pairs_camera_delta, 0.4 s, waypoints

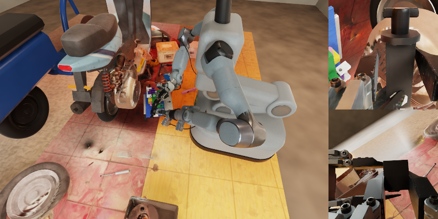R -60 -29 1087, -50 71 -49, -77 -10 64, 22. L -68 15 1079, -77 -8 64, -60 -25 -76, 36. Camera 1126, 0 -65 -76

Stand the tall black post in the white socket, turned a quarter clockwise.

R: grip=-22 | L: position x=+34 y=+5 z=-29 rotation rx=+0.0 ry=-0.1 rz=-0.1 grip=+1
